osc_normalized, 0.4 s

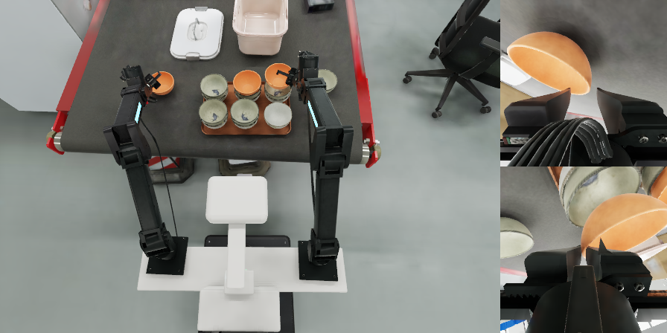R 645 -175 146, 74 14 -66, 13 93 35, 6. L 654 426 61, 70 21 -69, -57 74 -35, 35. Camera -42 -40 937, 36 2 -93, 4 -100 -1

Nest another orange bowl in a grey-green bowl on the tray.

[-0.009, -0.001, -0.191, -0.012, 0.028, -0.003, 1.00, 0.004, 0.001, -0.075, 0.007, -0.010, -0.005, 1.00]
